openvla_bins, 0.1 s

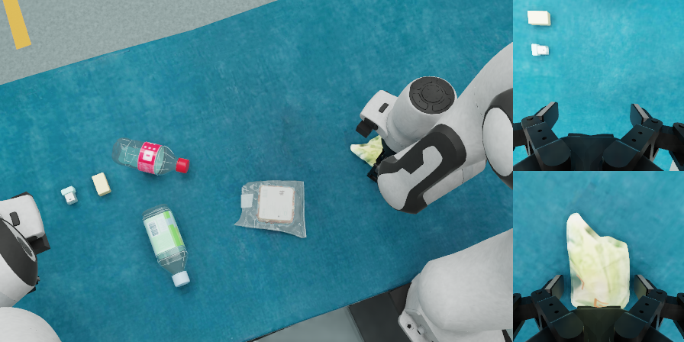R 275 -26 1238, 1 28 96, 63 -74 21, 85. L -397 146 1021, 0 29 96, 41 87 -27, 85. Camera 1191, -1 -29 -96

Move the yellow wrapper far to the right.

129 128 128 128 128 128 255 127 132 125 128 128 128 254
